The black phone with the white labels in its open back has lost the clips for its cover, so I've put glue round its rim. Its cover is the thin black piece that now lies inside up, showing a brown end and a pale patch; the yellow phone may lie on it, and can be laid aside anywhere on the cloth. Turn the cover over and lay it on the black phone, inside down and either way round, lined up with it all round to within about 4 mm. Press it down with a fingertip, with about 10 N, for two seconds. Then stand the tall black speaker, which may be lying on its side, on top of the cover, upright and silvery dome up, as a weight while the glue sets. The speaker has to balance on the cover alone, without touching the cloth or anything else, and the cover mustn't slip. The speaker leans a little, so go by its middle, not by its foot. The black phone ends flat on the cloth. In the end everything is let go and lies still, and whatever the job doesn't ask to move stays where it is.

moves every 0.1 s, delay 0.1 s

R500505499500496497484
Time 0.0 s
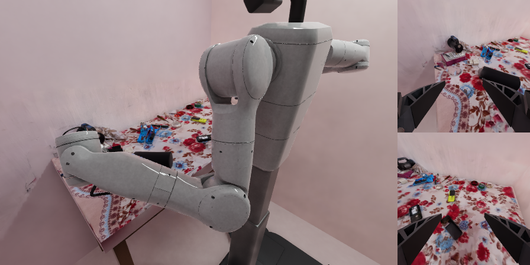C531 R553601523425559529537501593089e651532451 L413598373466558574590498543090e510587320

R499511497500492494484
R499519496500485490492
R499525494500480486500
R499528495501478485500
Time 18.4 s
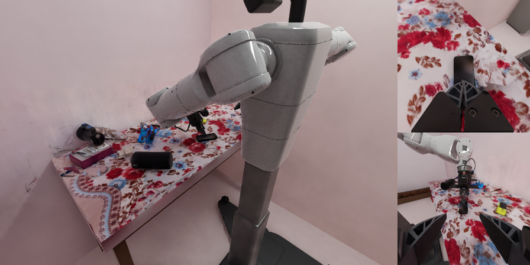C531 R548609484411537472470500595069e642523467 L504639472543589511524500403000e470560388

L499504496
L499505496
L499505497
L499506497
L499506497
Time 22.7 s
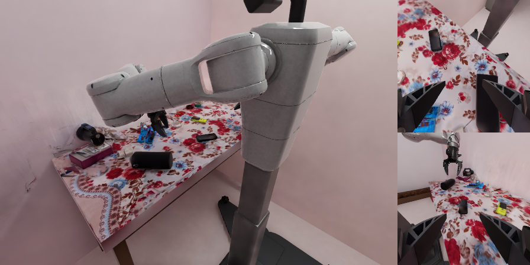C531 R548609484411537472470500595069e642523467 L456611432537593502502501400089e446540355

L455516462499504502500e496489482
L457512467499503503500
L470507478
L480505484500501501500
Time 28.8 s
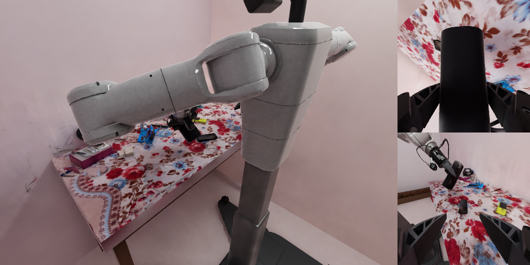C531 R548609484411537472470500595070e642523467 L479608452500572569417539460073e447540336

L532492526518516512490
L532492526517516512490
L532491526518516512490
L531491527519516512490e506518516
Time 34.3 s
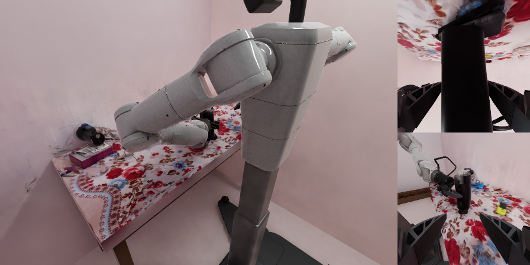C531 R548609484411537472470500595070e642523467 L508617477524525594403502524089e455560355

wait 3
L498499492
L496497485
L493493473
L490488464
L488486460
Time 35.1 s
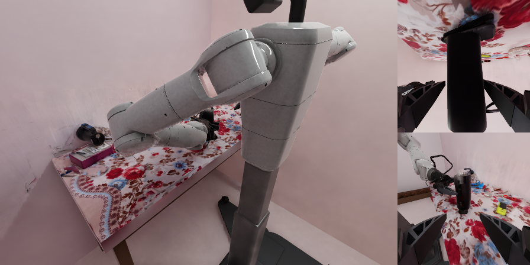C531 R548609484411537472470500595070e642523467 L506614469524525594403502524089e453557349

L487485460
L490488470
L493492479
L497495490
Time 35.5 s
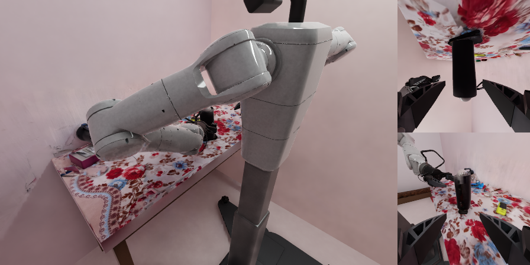C531 R548609484411537472470500595070e642523467 L502609455523525594403502524089e451550336

L499499497
hold
hold
hold
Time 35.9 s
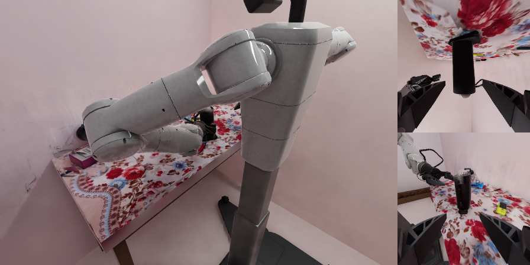C531 R548609484411537472470500595070e642523467 L501608453523525594403502523089e451549334

hold
hold
hold
hold
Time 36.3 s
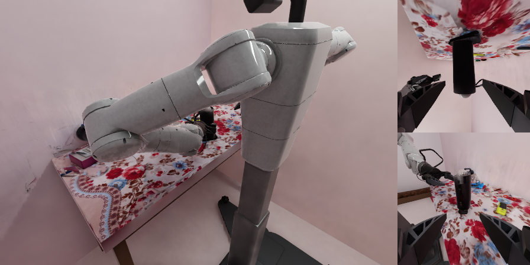C531 R548609484411537472470500595070e642523467 L502608453523525594403502524089e451549334

hold
hold
hold
hold
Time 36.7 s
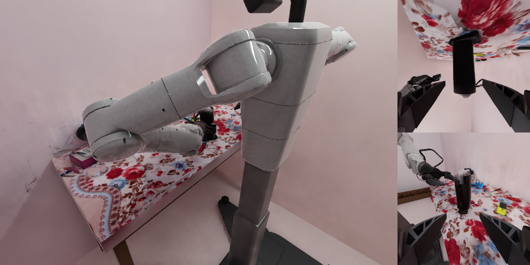C531 R548609484411537472470500595070e642523467 L502608453523525594403502524089e451549334

hold
hold
hold
hold
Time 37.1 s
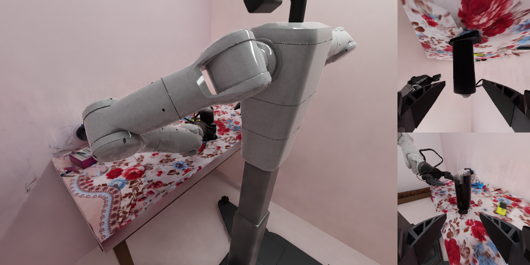C531 R548609484411537472470500595070e642523467 L502608453523525594403502524089e451549334

done
